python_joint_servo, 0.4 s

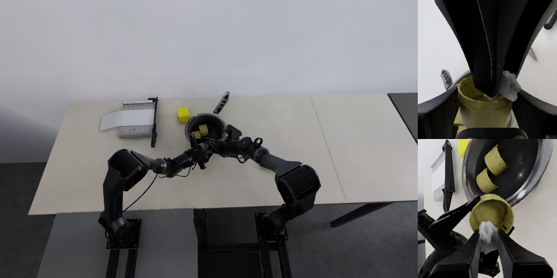R joints 28 88 -44 68 20 -18, 309 -74 148, 44 58 -69, -9 -73 -67, 22. L joints -42 114 -44 9 -48 42, 337 -60 125, 60 -74 -32, -69 -27 -67, 61. Camera -191 -31 1031, 53 -3 -85, -5 -100 0
right.servo_j([0.484, 1.535, -0.772, 1.191, 0.356, -0.316])
right.gripper.move(0.022)
left.servo_j([-0.732, 1.990, -0.772, 0.159, -0.832, 0.732])
left.gripper.move(0.061)

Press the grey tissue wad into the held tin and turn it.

right.servo_j([0.422, 1.583, -0.783, 1.252, 0.353, 0.598])
right.gripper.move(0.000)
left.servo_j([-0.777, 1.967, -0.784, 0.192, -0.882, 0.725])
left.gripper.move(0.021)
